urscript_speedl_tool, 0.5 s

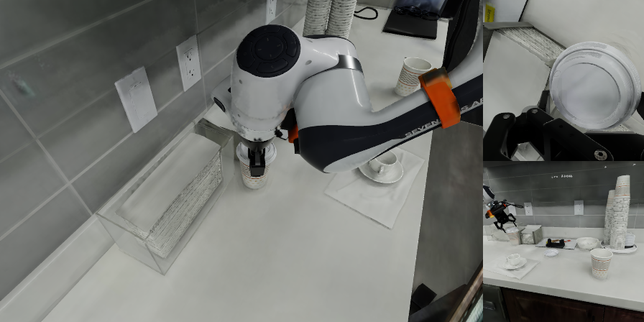R 32 452 444, 0 90 43, 2 43 -90, 87. Camera 576, 0 74 67, 100 -1 0

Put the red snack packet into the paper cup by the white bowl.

speedl(in_tool([0.001, 0.006, -0.073, 0.04, -0.01, 0.01]), a=5)
rq_move(0)
